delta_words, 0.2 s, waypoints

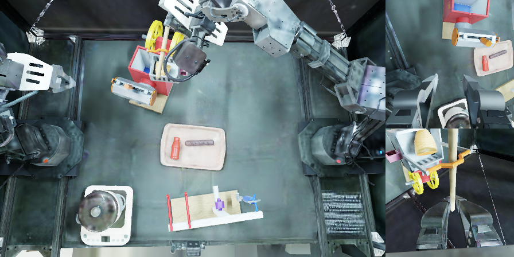R -33 484 353, -58 76 30, -76 -64 14, 8. L -269 514 220, 29 95 12, 93 -25 -26, 33. Camera 850, 4 97 22, 100 -4 0

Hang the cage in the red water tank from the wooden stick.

R left 11 down 14 away 30 tipnear 1 close 8 L up 1 tipaway 0 open 1
